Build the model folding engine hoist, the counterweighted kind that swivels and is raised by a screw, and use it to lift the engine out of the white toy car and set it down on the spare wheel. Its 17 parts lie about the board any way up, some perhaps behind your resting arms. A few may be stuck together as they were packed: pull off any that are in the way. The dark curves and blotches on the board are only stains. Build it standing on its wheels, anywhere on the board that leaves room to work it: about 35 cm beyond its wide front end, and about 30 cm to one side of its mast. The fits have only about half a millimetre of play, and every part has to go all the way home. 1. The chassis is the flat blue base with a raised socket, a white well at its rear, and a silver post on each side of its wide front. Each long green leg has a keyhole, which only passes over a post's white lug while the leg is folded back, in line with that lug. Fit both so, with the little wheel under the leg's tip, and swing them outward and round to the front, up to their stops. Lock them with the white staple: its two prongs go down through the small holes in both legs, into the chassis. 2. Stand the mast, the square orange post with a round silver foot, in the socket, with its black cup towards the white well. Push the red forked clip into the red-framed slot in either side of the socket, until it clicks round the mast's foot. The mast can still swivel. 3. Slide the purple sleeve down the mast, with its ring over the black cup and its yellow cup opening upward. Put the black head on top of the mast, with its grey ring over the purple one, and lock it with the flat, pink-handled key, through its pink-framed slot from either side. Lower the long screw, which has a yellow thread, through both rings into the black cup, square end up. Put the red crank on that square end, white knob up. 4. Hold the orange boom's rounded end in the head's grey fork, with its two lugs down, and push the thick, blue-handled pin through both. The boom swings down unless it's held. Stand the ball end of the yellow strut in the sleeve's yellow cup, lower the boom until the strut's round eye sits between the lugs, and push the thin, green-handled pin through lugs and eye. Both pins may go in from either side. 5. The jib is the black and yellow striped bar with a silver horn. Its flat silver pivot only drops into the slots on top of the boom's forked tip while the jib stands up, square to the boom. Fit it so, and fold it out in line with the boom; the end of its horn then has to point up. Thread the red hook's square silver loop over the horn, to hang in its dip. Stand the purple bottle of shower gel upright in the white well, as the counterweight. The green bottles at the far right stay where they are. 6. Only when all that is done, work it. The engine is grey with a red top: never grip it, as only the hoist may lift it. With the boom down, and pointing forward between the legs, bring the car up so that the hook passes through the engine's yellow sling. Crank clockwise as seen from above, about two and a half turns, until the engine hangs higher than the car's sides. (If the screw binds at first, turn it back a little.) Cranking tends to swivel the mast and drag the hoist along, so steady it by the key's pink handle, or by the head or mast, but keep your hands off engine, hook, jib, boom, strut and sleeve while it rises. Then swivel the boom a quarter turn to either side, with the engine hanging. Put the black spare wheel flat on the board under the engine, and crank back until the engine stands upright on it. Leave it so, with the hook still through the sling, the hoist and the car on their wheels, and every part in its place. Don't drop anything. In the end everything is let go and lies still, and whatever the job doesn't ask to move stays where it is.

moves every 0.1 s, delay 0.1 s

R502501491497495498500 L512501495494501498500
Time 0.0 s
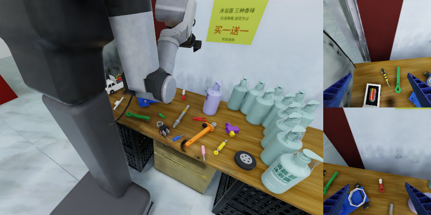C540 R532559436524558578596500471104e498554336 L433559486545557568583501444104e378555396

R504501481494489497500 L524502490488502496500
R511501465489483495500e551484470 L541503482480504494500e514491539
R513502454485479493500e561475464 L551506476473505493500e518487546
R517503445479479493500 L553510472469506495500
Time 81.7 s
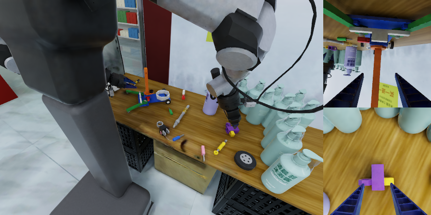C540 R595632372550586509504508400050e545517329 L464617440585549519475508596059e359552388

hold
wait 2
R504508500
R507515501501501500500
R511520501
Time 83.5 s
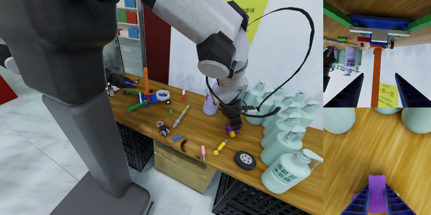C540 R601643372550586509503508400028e540526338 L464617440585549519475508596059e358551389

hold
R499491501 L503488499497501500500
R499481501 L506476497494501500500
R485476508503503506490 L512460498493502500500
R469476514505505512490 L515453497490502500500
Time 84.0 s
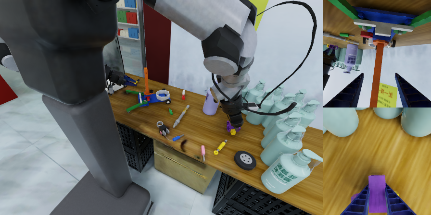C540 R599637373548588508500509400028e543521335 L465609439585552514474517595059e356550392

R455474523507507518490 L521443502486500499500
R449473526508508521490 L523438506482497498500
R447471531509509520490 L528442523479490497494e530510512
R447472530508509519490 L532450534475484498494e543512514
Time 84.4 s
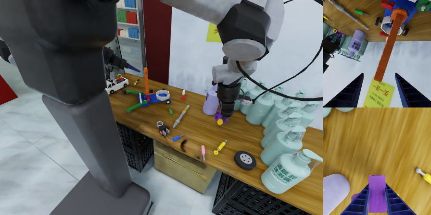C540 R579627382523596513483518403028e548511330 L474587442585553505469543585057e361550400

R448473532506510517490e502493493 L540462539472482501493
R451472533504511514490e501497497 L546471538471483503500
R451472537502512510490 L553485512475495508500
R452473538499512506490 L556495488480507512500
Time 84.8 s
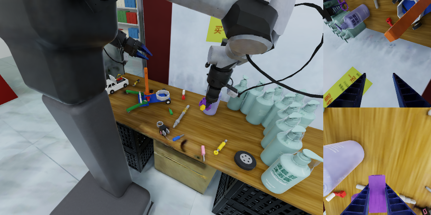C540 R558616394506599516462517409028e549508332 L492576454581559499451569553051e382550411

R455471545497513501490 L545505484488508509500
R456472546494513498490 L532510490494504504500e525484520
R457473549494512500490 L513511495497501502500e504490515
R459474549496512503490e486517549 L503504499
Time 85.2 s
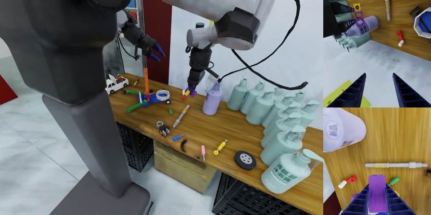C540 R540605412507600507444510418028e547511345 L506578449576564486449571548051e396545421

R464475549499512508490e484514542
R464475551501511512490
R468477549504510514490 Le495494509
R468479547506509516490 Le494493511
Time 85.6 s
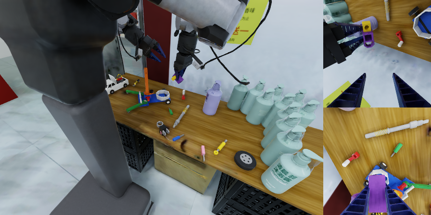C540 R523595432492599507432500427028e541515360 L506578449576564486449571548051e395543423

R478485535505507514490
R484489527505505511490
R494495513502503506490
R499498504
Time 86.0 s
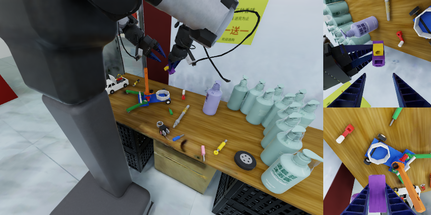C540 R516591443478597513427492432028e538516366 L506578449575564486449571548051e394542425

R501499501
hold
hold
hold
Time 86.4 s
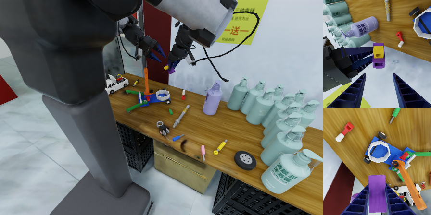C540 R516591443477597513427492432028e538516367 L506579449575564486449571548051e395542425

L508505498
L515511497
L520517495
L522520496
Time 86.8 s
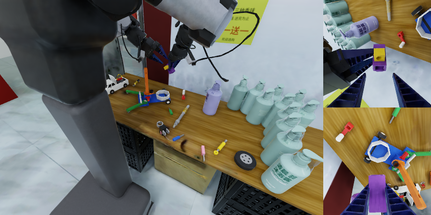C540 R516591443477597513427492432028e538516367 L512583448576564486449571548051e399541425

L518516496e513493504
L513512497e508492507
L505507500500500501460
L501503499500500501460
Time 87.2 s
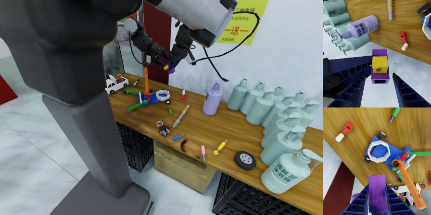C540 R516591443477597513427492432028e538516367 L516588448575564486448571548037e402540426

L500500499500500500464
L500501499500500500473
L500500499500500500473
L500500499500500500473
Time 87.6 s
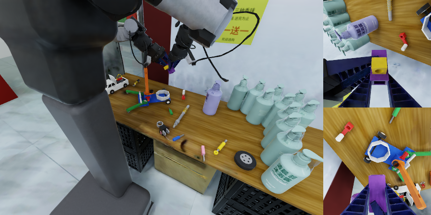C540 R516591443477597513427492432028e538516367 L516587448575564486448571548028e403539426

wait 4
R500500500500500500514
R500500500500500500514
R500500500500500500512
hold
hold
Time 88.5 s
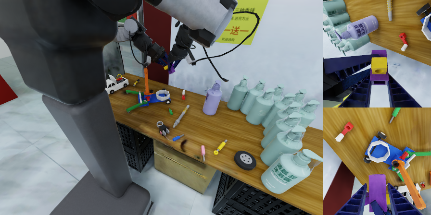C540 R516591443477597513427492432040e538515366 L516587447575564486448571548028e403540426

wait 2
R503488498
R505476496
R507472497
R505475497501499500500 Le496495508
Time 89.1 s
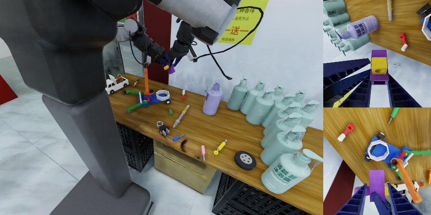C540 R518584442477596513427492433040e540514364 L516587447575564486448571548028e402539426

R501480490506490503500 Le496494509
R498483484512481507500 L500500502
R494496478516476509513 L504493500506499495490
R491505477518473509513 L506487501511499490490
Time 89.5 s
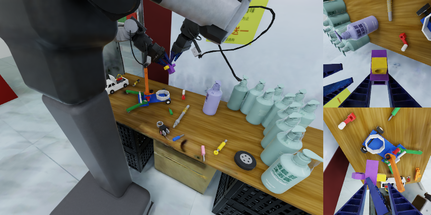C540 R517577437465591521447499415046e544513356 L517586448577563489450570550028e400540426

R488511474521474507513 L506475496519499485490
R489510476524476506507e496523461 L505467494526497482490
R488511474526478502500e493524457 L496460482526498487490
R487509475528480500500 L486460477524497495490e478519471
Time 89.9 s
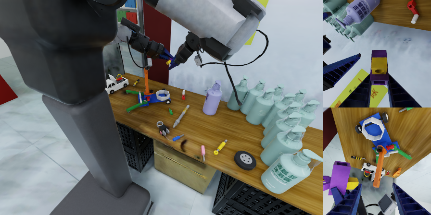C540 R512581427448578534481529406059e543520340 L518574448587547513459557571028e393547419

R487509475528482497500 L475460472519497505490
R490509477527484496500 L467465468514496514490
R490507481521489497500 L462469470511499518490
R493505487515493498500 L461475471510503521490
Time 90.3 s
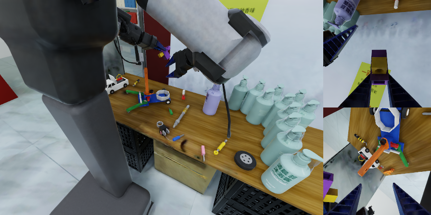C540 R508584418441565549505563422059e539526326 L503561440576558531445530578028e389550414

R496502493507496499500 L459494486509513524490e499478542
R499501498 L459508495507523526490e488470550
L462526514505526524490
L472534515501528520490
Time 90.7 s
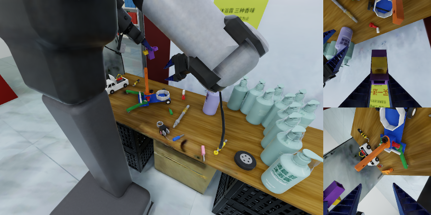C540 R507585417440562551508568427059e537528322 L486563438558579520464503593028e387543425

L480536515499518514490
L490529508499509507490
L496518499499505503490
L497510496499502502490
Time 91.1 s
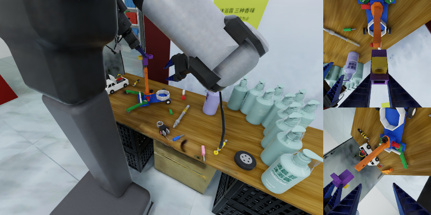C540 R507585417440562550508567427059e537528322 L480574444550586511479499598028e383538431

L500504495
L500503495
L500503495
L500503495
L500502497
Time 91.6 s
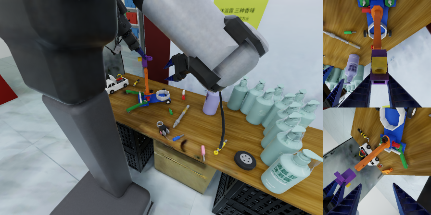C540 R507585417440562550508567427059e537528322 L480575443549586510480499598028e382538431

hold
hold
hold
hold
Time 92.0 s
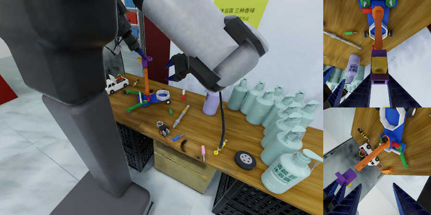C540 R507585417440562550508567427059e537528322 L480575443549586510481500598028e382538431

L502502500
L504504500499500499490
L503503500
L501503499
L501503499
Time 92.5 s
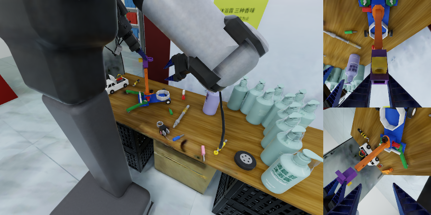C540 R507585417440562550508567427059e537528322 L481576443550586510480500598028e382538431

L500504499
L500504500
L500506500
L500507500
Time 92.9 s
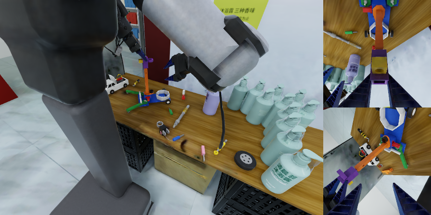C540 R507585417440562550508567427059e537528322 L481577443550586509481501598028e382538431

L500508499
L500508499
L500508499
L500507499
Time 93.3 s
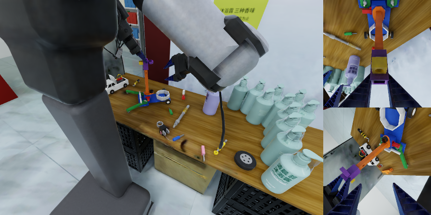C540 R507585417440562550508567427059e537528322 L481580443550586509481501598028e381539430

L500504500
hold
hold
hold
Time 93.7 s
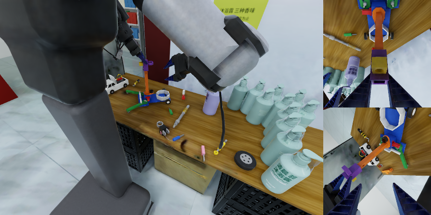C540 R507585417440562550508567427059e537528322 L481581443550586509481501598028e381540429

L500511499
L500522499
L499532499
L499534499
L498536499
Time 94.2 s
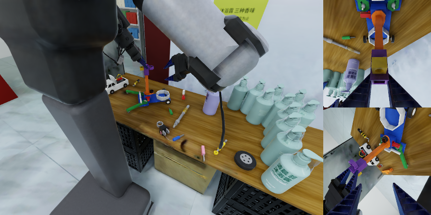C540 R507585417440562550508567427059e537528322 L482592443550586510481500598028e380543425

L498535499e500512483
L499535499e502512482
L499535499
L498535500
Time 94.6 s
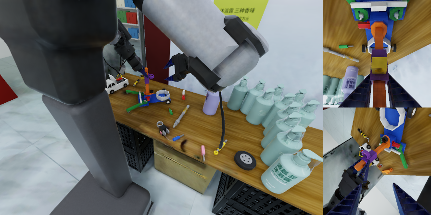C540 R507585417440562550508567427059e537528322 L482606443550586509481500598028e380546420

L498535499
L499530499
L499526499
L499514500
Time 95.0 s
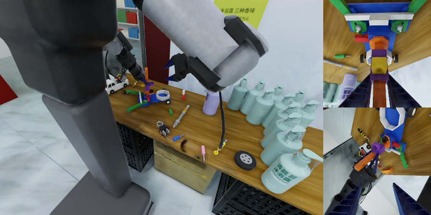C540 R507585417440562550508567427059e537528322 L482618443550586509481501598028e381548417

L499505500
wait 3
L500499500
L500502500
L500505500
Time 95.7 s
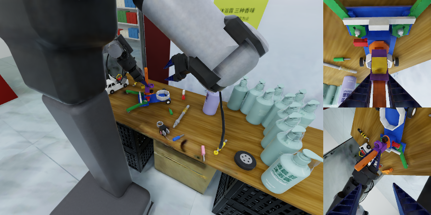C540 R507585417440562550508567427059e537528322 L482619443550586509481501598028e382548417

L500507500
L500508500
L500505500
hold
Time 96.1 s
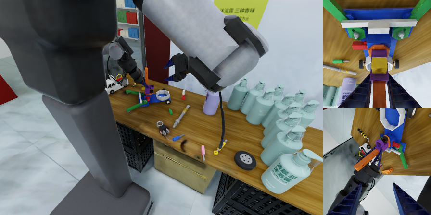C540 R507585417440562550508567427059e537528322 L482621443550586509481501598028e382549416

L500500500
hold
L499500500
L499499499
L499498499
L499498500
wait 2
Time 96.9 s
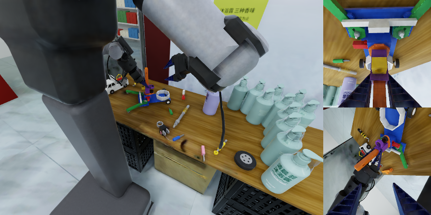C540 R507585417440562550508567427059e537528322 L482621443550586509481500598028e382549416

hold
L499502499
L499504499
L499503500
L499502500
hold
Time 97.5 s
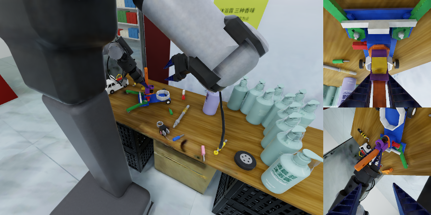C540 R507585417440562550508567427059e538528323 L482621443550586509481501598028e382549416

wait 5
R499505494501494496500 L499502500500500500514
R499510488502488492500 L499502500500500500510
R499517479502480488500 L493491499500500500508
R499522473503474484500 L489478498
R498524470503471483500 L487473497499498499500
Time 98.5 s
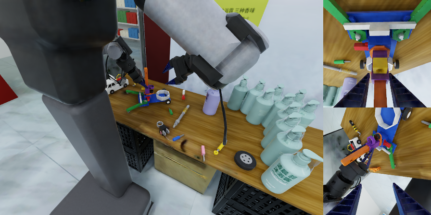C540 R507591409439571537539567436059e539527325 L479618442550586509481500598037e379549415

R497525469503470482500 L488473495498496498500
R497524469504469482496 L491477490494485493509
R497524468504468482500 L493482487490475488509
R497524469503469482494 L491500494488479501519e506513472
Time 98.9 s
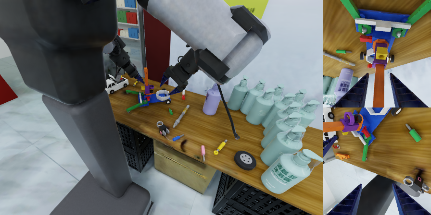C540 R507602397449585516578553467056e540526327 L474610439555583513461512591045e373550412

R496524469503469482500e498503499 L489514510488485515515e532505501
R495524468504468482500e496505496 L486512513500503504508
R493524468504468483500 L480510506511520489500
R493524467503468483500 L476511498510518487500
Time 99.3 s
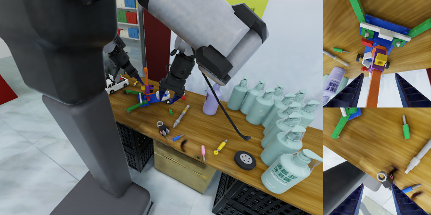C540 R507614383474597501596525515052e539527326 L467615441555583510467511594059e369550408

R494524467503469483500 L486505496507512489500
R494527468502470484500 L494501497503506494500
R493530469502471485500 L496501500
R492528478501481491500 L501498500e501502496
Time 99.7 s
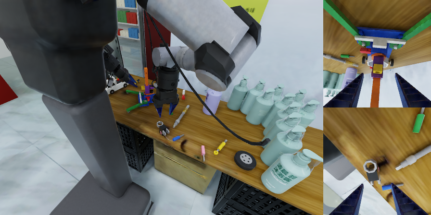C540 R506625372498600500585502553052e537530325 L464616440561579508475509597059e359548408

R492526484500490496500 L502499500e501502495
R499516494500496498500 L501499500
R498506494
hold
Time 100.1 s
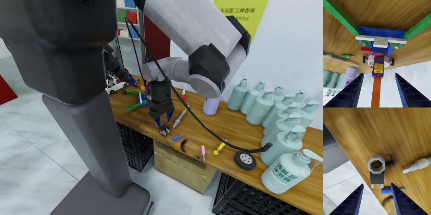C540 R505630370501600500581500558052e534533324 L464616440561579508475509596059e360548407

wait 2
R499508500
R499516500
R500523498
R501526498
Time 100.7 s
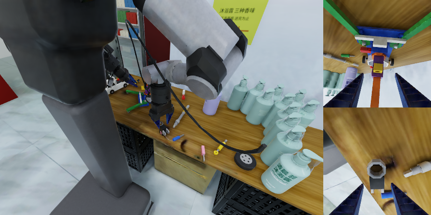C540 R505637371500600501581500558052e532535325 L464616440562578508475509597059e360548407

R501521497
R501516497
R500508498500500500460
R500503498500500500460
